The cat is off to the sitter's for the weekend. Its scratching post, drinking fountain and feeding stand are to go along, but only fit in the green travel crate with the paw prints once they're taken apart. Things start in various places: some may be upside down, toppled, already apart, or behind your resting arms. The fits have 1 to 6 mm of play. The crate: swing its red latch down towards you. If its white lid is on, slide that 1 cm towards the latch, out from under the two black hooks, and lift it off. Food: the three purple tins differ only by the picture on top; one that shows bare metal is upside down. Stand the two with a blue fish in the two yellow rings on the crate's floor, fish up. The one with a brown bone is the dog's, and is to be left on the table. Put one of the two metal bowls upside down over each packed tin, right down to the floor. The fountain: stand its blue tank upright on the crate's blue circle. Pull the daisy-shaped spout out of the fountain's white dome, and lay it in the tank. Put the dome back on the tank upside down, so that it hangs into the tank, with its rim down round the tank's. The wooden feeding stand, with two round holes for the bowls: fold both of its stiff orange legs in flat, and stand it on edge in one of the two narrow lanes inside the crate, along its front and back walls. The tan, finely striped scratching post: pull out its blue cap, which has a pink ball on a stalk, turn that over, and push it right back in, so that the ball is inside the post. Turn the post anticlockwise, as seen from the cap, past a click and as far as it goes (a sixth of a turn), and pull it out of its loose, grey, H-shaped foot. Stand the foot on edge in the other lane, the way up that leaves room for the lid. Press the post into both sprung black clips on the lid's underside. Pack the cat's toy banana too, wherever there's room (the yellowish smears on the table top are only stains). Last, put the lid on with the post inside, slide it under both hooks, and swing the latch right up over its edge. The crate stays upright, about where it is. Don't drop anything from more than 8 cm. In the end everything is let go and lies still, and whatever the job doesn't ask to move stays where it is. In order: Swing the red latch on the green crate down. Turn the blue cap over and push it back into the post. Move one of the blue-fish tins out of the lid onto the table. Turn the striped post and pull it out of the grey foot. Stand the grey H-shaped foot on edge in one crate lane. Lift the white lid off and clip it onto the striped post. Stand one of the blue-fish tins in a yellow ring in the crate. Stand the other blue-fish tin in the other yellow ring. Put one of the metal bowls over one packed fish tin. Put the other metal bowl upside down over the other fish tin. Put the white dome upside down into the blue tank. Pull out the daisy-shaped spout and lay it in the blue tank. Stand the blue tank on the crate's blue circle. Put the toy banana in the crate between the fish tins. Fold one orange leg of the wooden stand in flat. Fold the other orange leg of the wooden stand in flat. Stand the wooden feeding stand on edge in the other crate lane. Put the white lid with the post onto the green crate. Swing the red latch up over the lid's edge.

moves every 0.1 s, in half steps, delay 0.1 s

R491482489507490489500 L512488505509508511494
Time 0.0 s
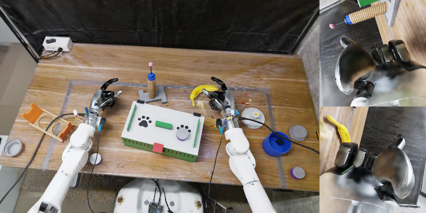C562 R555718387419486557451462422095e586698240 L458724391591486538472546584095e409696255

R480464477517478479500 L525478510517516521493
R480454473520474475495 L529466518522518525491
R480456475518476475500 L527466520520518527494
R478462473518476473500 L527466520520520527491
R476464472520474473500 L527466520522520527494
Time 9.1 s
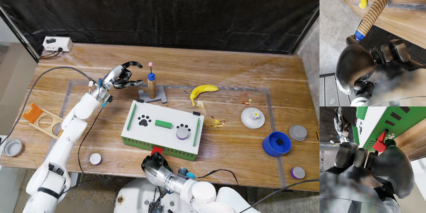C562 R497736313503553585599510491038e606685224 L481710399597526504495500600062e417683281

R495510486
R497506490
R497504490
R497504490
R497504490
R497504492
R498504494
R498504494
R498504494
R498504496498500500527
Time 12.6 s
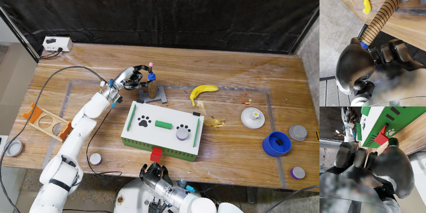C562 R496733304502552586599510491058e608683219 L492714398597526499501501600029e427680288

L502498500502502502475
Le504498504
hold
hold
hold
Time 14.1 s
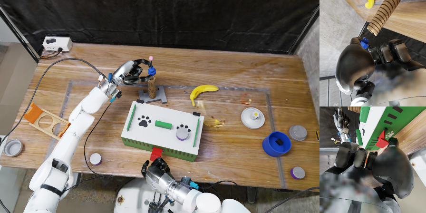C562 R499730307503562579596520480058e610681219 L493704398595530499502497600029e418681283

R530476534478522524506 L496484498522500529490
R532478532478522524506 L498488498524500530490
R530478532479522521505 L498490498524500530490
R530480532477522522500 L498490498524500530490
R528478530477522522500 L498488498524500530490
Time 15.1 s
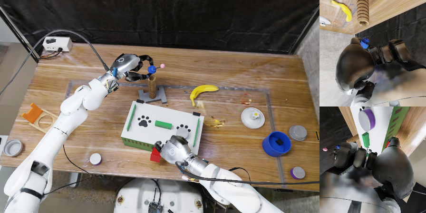C562 R511720319497590544567534434066e611679220 L493699398567571522515459590029e404676280

R524472534477524520500 L498486500526500530490
R526474532475524520500 L498486498524500530490
R524472534475522520500 L500486498524500530490
R524472534475522520500 L500486498524500530490
R525472536475522520500 L500488498524500530490
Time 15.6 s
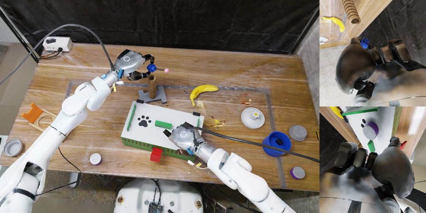C562 R517715325488597522547526415068e609681223 L493696398546580539528446579029e400674279

R524472534475522520500 L500486498526500530490
R524470534475522520500 L500486498526502530490
R524470534475522520500 L500488498524502530490
R524472534473522518505 L498488500524500530490
R524472534473522518505 L500486500524500530490
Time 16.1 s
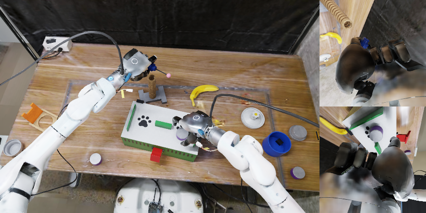C562 R523710331474597501526508404070e606685229 L493693398524579557545439566029e398671280

R516504529483516515500 L502488498524500528490
R509532521491510509500 L500488498522500527490
R504540506492504505500 L500494498513500517490
R498522500 L500492498515500519490
R498508500 L496490500522500527490
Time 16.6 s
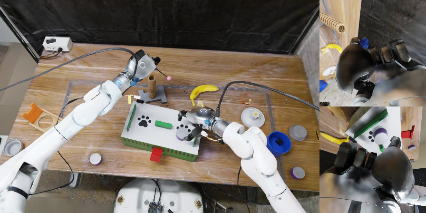C562 R526713335467594494518501402071e604687231 L493691398509572569557440556029e397670280

R496502500 L500488498524500530490
L500488498524500530490
L502488498526500530490
L500488498526500530490
L502490498524502528490
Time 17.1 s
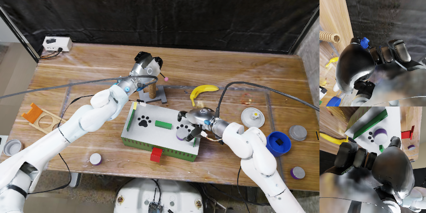C562 R526713335467594494518500402071e603687231 L493688398489553584574448542029e397668281

L502490498522502531490
L500492498522500531490
L500490498524500530490
L500492496524500530490
L502492496524500530490
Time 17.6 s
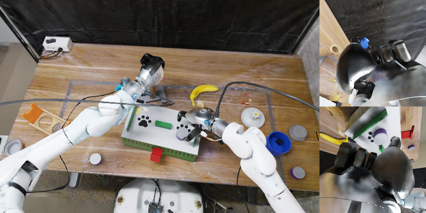C562 R526713335467594494518500402071e603687231 L493685398478529593587462532029e397667283

L502492496524502530490
L502492498524502530490
L500492498524500530490
L500494498522500531490
L504494496522500531490
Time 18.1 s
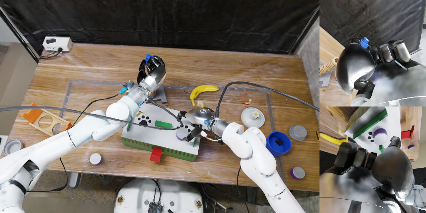C562 R526713335467594494518500402071e603687231 L493682398474501597595481525029e398666284

L504490498524500530490
L504496498513502517490
L504502498
hold
hold
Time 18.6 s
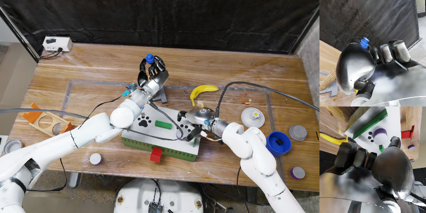C562 R526713335467594494518500402071e603687231 L493681397476488596597491523029e398665285

hold
L498494498511500513490
L498490498522500525490
L498508498515500519490
L498522500505500508490
L498524500502498504490
L502518498
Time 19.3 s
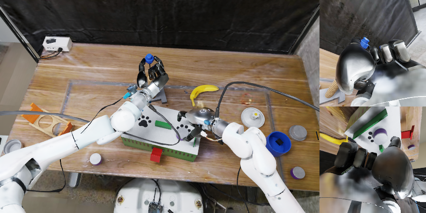C562 R526713335467594494518500402071e603687231 L493682398478474594597501523029e399665285

L504520498500500502490
L502520498502500502490
L500518498
L502518498500500502490
L502510498
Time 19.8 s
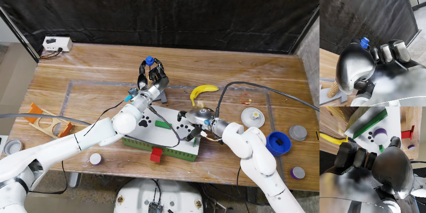C562 R526713335467594494518500402071e603687231 L493686397478473594597502524029e400667285

hold
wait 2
L502516496502502500490
L503530492
L502552494
L502560496
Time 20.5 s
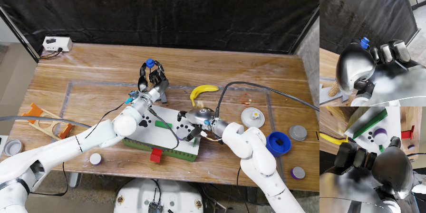C562 R526713335467594494518500402071e603687231 L494690397479471593597502523029e401669284

L500542498
L500538498
L500534500
L500538500
L498526498
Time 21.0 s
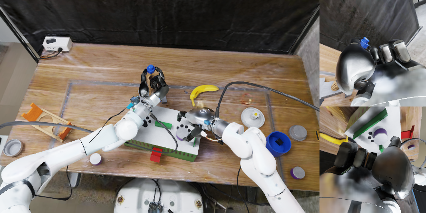C562 R526713335467594494518500402072e603687231 L494700397479472594597502523029e403672283

L500520498
L500518500
L500522500
L500520498
L500518498
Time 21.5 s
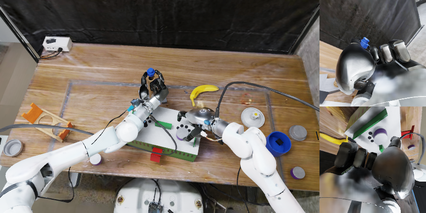C562 R526713335467594494518500402072e603687231 L493704397479472594597502523029e405674283

L500516498
L500516500
L500516498
L498516498
L498516496
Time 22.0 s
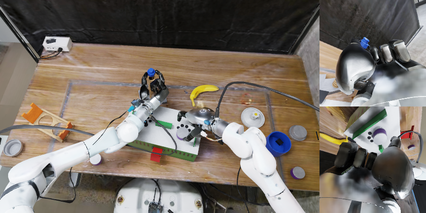C562 R526713335467594494518500402072e603687231 L494704397479471593597501523029e406675283

L498516496
L498518496
L498518496
L498516496
L498516496
L496522494498502504490
L495528490
L495530492
L491536493496502504490
L500500500500500500490
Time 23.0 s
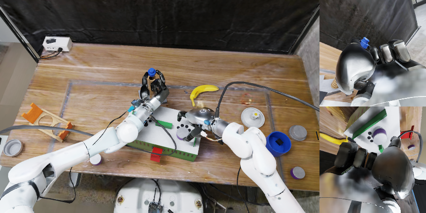C562 R526713335467594494518500402072e603687231 L495703396480469593598500520029e406675283

L500500500
L500504498
L500504498
L498504498
L500504498
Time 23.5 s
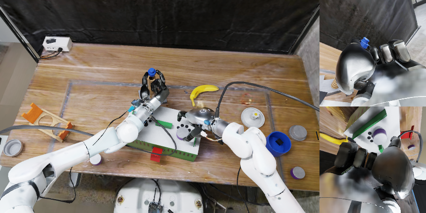C562 R526713335467594494518500402072e603687231 L495703396480470593598501521029e406675283

L500504498
hold
L500496500
L500490500
L500490500
L498490502
L498494504
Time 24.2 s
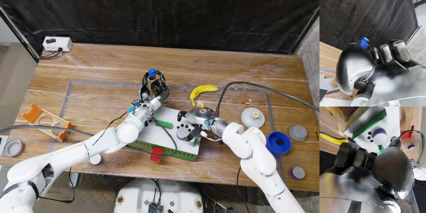C562 R526713335467594494518500402072e603687231 L495703396480470593598501521029e405675283

L498494504
L498494504
L498494502
L498496502
L498496502
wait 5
L498506500500502500490
L496512502498502502490
L492514503
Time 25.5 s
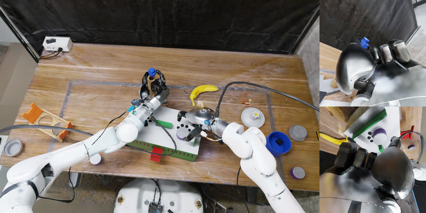C562 R526713335467594494518500402072e603687231 L494703396481470594598501520029e405674283

L494514500498500504490
L496518500
L498518500
L498520498
L498526498
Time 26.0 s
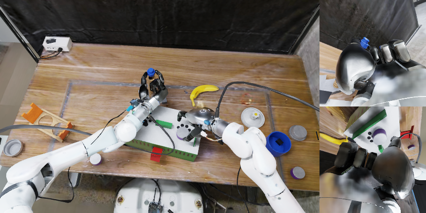C562 R526713335467594494518500402072e603687231 L494704397481470593598501520029e405674283

L500500500500500500490
L500500500
hold
L500504500
L500504500
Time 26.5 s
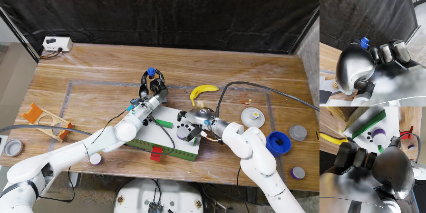C562 R526713335467594494518500402072e603687231 L494703397481470593598501520029e405674283

L500498498
L500492498
L500492500
L500496500
hold
hold
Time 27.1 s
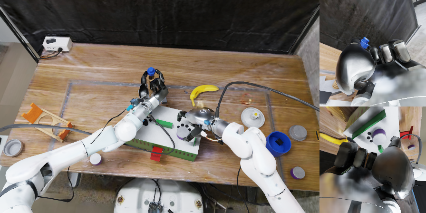C562 R526713335467594494518500402072e603687231 L494703397481470594598502520029e405674283

L500506498
L500510496
L500512494
L499518492
L500520494498500502490
L500500500500500500490
hold
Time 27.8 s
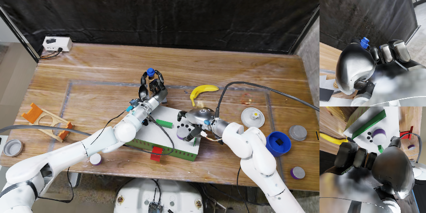C562 R526713335467594494518500402072e603687231 L493703397481470593598501520029e405674283

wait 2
L500496500
L500490500
L500490500
L500494500
hold
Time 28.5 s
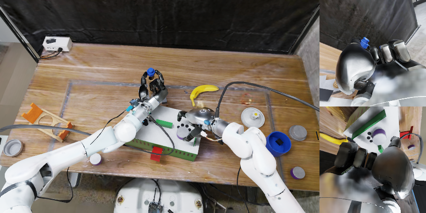C562 R526713335467594494518500402072e603687231 L494703396481470594598502520029e404674283

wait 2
L500504500
L500510500
L500512500
L502516498
L504520498
L504520498
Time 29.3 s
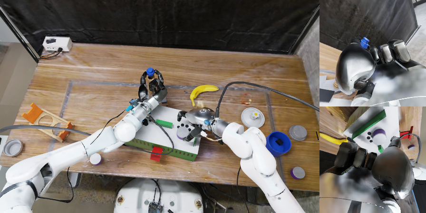C562 R526713335467594494518500402072e603687231 L493703397481469593598501520029e405674283

L500500500500500500490
L500500500
hold
hold
hold
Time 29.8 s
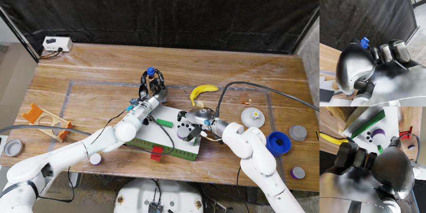C562 R526713335467594494518500402072e603687231 L493703397481469593598501520029e405674283

L500498500
L500490500
L500490500
L502494500
hold
hold
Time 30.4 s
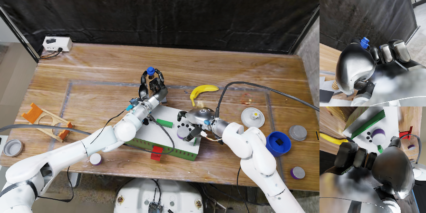C562 R526713335467594494518500402072e603687231 L493702397481469593598501520029e405674283

L500504498
L498508494
L498510494
L497514492
L497516492
L498516494
L500520494
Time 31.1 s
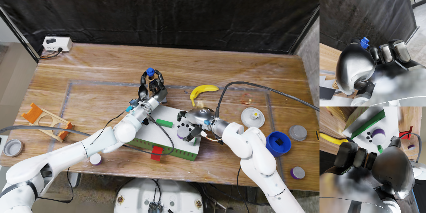C562 R526713335467594494518500402072e603687231 L493703397481469593598500520029e405674283

L500500500
L500500500500500500490
hold
hold
hold
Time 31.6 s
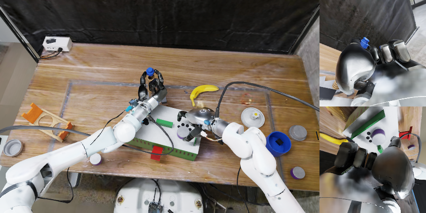C562 R526713335467594494518500402072e603687231 L493703397481469593598500520029e405674283

hold
L502496498
L502490498
L502492498
L498494502
L496496502
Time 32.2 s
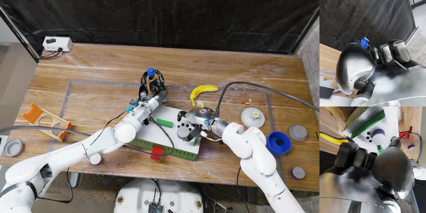C562 R526713335467594494518500402072e603687231 L493702396481469593598500520029e404674283

L496496502
L498496502
L498496502
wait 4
L500500502498500500508
L500500500496500498500
L500498500488500497500
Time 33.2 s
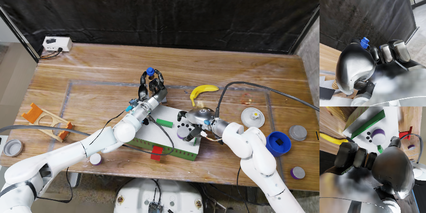C562 R526713335467594494518500402072e603687231 L493702396481470593598500520029e403673283

L502498500480500497500
L502494500480500495500
L502490500480502495500
L502494500478502496500
L502492500478500496500
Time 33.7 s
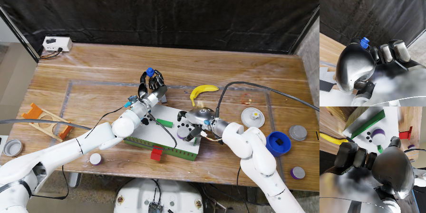C562 R526713335467594494518500402072e603687231 L493703396480489597598500520029e401670283

L504492500480500495500
L504492500480502495500
L502492500492502497500
L502492500504500500500
hold
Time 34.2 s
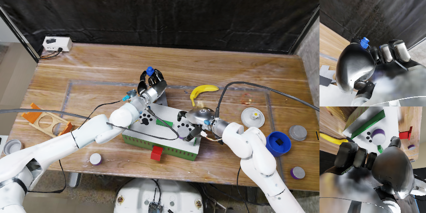C562 R526713335467594494518500402072e603687231 L493700397480499598598499520029e399666285

L502510496
L504510496
L504508496
L504508496
L502504498
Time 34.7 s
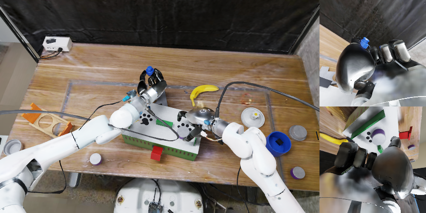C562 R526713335467594494518500402072e603687231 L493701397480499598598500520029e399667284

hold
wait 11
L500500500500500500514
hold
L500500500500500500495
L500500500500500500490
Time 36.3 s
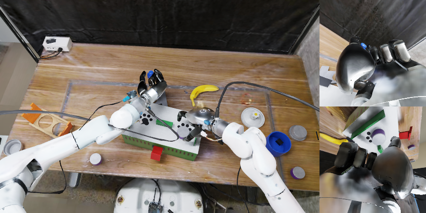C562 R526713335467594494518500402072e603687231 L493701397480499598598500520034e399667284

hold
hold
hold
hold
hold
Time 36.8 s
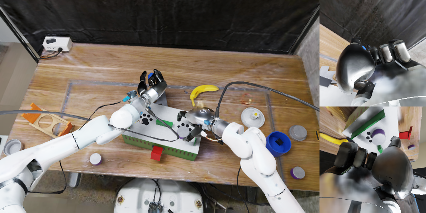C562 R526713335467594494518500402072e603687231 L493701397480499598598500520028e399667284

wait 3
L500502500500500500511
L500502500500500500511
L502504500500500500516
L502504500500502500513
L502510496496502500512
L502514496490500499507
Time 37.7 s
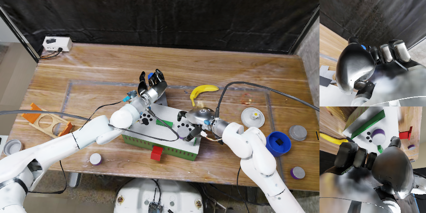C562 R526713335467594494518500402072e603687231 L493702397480500598598500520049e399667285

L502516494486500497500
L504510496486500497500
L502504498488500497500
L500498502494500498500
L502498500494500498500
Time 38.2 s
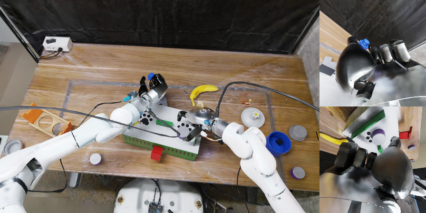C562 R526713335467594494518500402072e603687231 L494707395480513597598500520051e399666285

L502504498490500499500
L504504498490500499500
L504500500492500499500
L504496502
L500492504
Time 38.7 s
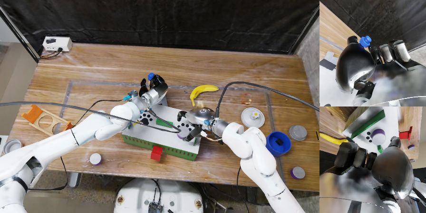C562 R526713335467594494518500402072e603687231 L494709394480521596598501520051e399665286

L500492504
L500494502
L498494502
L498496502
hold
hold
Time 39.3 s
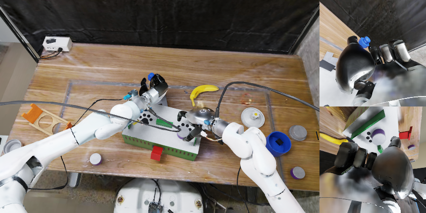C562 R526713335467594494518500402072e603687231 L494709394480521596598500520051e400665286

hold
L500500500500500500460
L500500500500500500460
L500500500500500500473
L500500500500500500474
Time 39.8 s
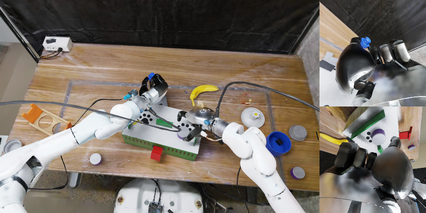C562 R526713335467594494518500402072e603687231 L494709394480521596598500520030e399665286

L500500500500500500474
L500500500500500500474
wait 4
L500496498504500500490
L500494494508500499490
L499498490510500499490
L497508486512500501490
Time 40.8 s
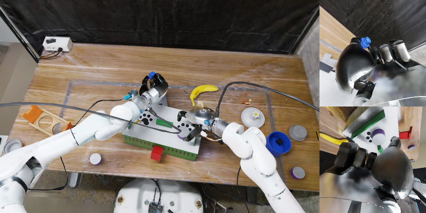C562 R526713335467594494518500402072e603687231 L495706394481516597598499520030e399666285

L497510486514498501490
L499512484512498501490
L499512488
L501512492
L500506496
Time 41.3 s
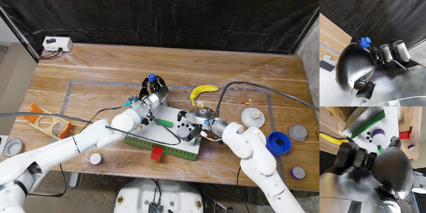C562 R526713335467594494518500402072e603687231 L494707392480508598598498520030e399668283

L500504496
L500504496
L500506498
L498504498
hold
hold
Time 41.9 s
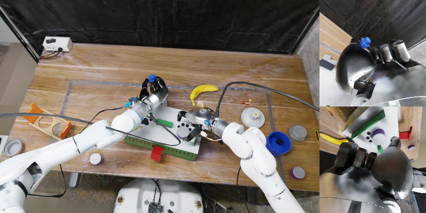C562 R526713335467594494518500402072e603687231 L494707391480508598598498520030e399668283

hold
L502506498
L502512498
L500514498
L500514498
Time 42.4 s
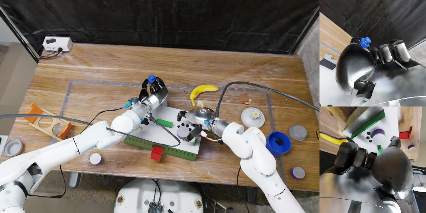C562 R526713335467594494518500402072e603687231 L494709391480507598598498521030e399669283

L502514500
L504512500
L504514498
L502516498
L502514500
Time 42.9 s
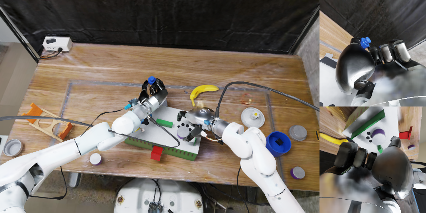C562 R526713335467594494518500402072e603687231 L494711391480507598598498521030e399670282

L502510500
L502506500
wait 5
L500504498
L500506498
L500508500
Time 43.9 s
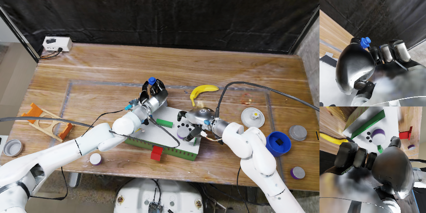C562 R526713335467594494518500402072e603687231 L494712391480507598598498520030e400671282

L500510500
L500510498
L500508496
L498508496
L498508496
L500508496
L500508498
L500506498
L498506498
L498508498500502502524
L498506498500502502524
